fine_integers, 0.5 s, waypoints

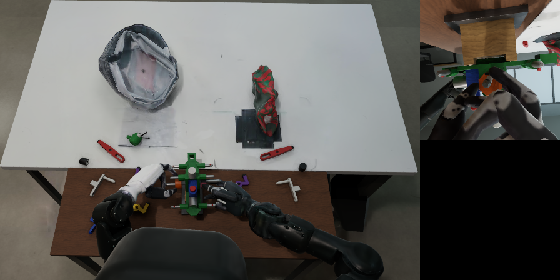R 445 -9 101, 53 75 40, 66 -8 -74, 31, tips -75 87 152, -81 138 161, -83 101 130, -110 121 131, -96 103 84. L 439 71 107, 4 -95 -30, 100 1 9, 30, tips 65 96 155, 69 148 160, 74 111 130, 101 133 132, 88 112 84. Camera 28 -40 1102, 49 2 -87, 5 -100 1
44536,-945,10060,-12341,-19,-10957,3084,-7457,8742,15188,-8075,13832,16121,-8276,10146,12961,-11027,12085,13080,-9645,10329,8438,43926,7072,10728,14558,13709,-9637,3045,6535,9562,15471,6943,14757,15990,7378,11089,13003,10118,13270,13220,8836,11167,8361

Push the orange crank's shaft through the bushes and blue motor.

44289,-442,10240,-11988,81,-10779,0,-7460,8721,15193,-8074,13818,16119,-8277,10147,12963,-11026,12081,13079,-9645,10329,8438,43681,5675,10671,14626,13620,-9730,0,6537,9538,15477,6945,14769,15993,7375,11086,12999,10117,13268,13219,8835,11167,8361
